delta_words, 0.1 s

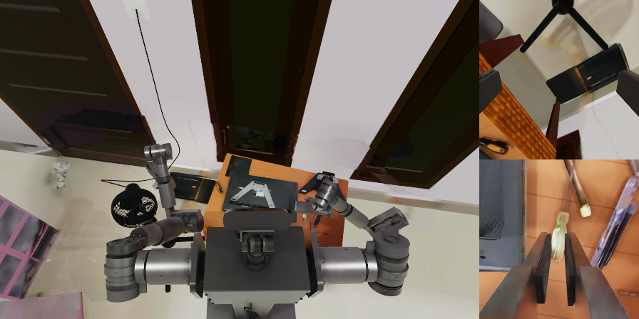R 295 1300 542, 4 95 30, 99 -1 -12, 9. L -385 1262 655, 1 100 -1, -73 2 68, 80. Camera 1380, -2 84 54, 100 2 0

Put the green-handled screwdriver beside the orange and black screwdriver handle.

R right 2 down 4 away 9 tipaway 1 cw 3 open 5 L right 0
